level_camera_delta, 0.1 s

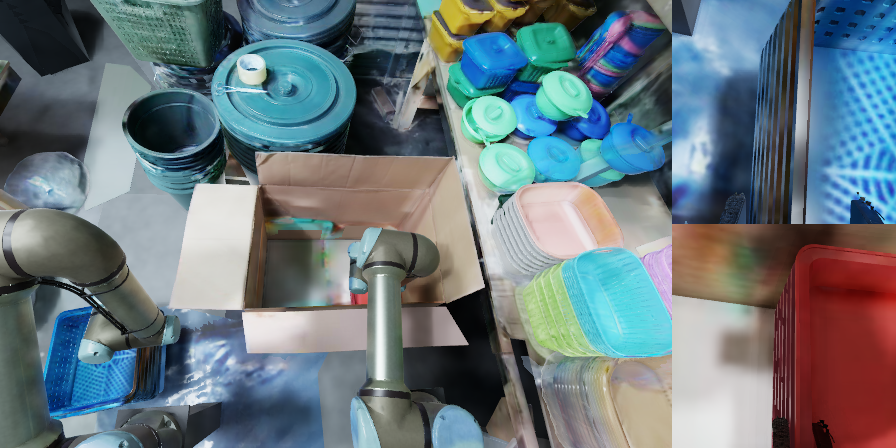R 373 1454 398, 44 89 -14, 6 -19 -98, 13. L -518 1221 102, -9 95 -28, -97 -15 -21, 55. Camera 1574, 12 90 42, 99 -13 0

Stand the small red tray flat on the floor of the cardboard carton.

R500500500500500500522 L500500500500500500499
